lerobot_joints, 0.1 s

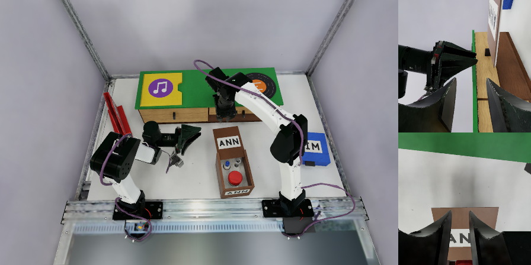R joints 38 116 116 -74 10 30, 340 -57 166, 30 4 -95, 11 -99 0, 23. L joints -18 97 25 72 75 93, 274 52 162, -5 -100 1, 3 -1 -100, 40. Camera -178 35 956, 50 1 -87, -1 -100 -2
{"right_j1.pos": 37.8, "right_j2.pos": 116.0, "right_j3.pos": 116.1, "right_j4.pos": -74.0, "right_j5.pos": 9.8, "right_j6.pos": 30.1, "right_grip.pos": 25, "left_j1.pos": -18.1, "left_j2.pos": 97.4, "left_j3.pos": 25.0, "left_j4.pos": 72.2, "left_j5.pos": 74.5, "left_j6.pos": 92.8, "left_grip.pos": 44}

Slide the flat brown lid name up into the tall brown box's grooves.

{"right_j1.pos": 36.7, "right_j2.pos": 116.8, "right_j3.pos": 117.9, "right_j4.pos": -73.6, "right_j5.pos": 9.3, "right_j6.pos": 29.1, "right_grip.pos": 24, "left_j1.pos": -12.7, "left_j2.pos": 90.7, "left_j3.pos": 26.3, "left_j4.pos": 59.1, "left_j5.pos": 79.4, "left_j6.pos": 96.0, "left_grip.pos": 44}
